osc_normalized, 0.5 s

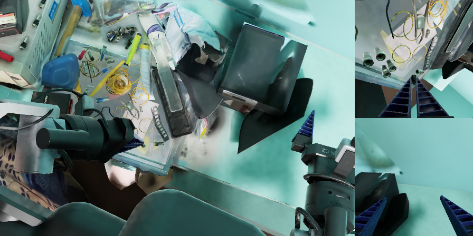R 436 -218 193, 95 15 -26, 15 -99 -1, 103. L 238 153 96, 34 -43 -83, 74 -42 52, 10. Camera 129 7 1084, 19 9 -98, 41 -91 0

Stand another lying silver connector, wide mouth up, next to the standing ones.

[0.000, 0.000, 0.000, 0.000, 0.000, 0.000, -1.00, -0.023, 0.058, -0.004, 0.064, -0.509, -0.240, 1.00]
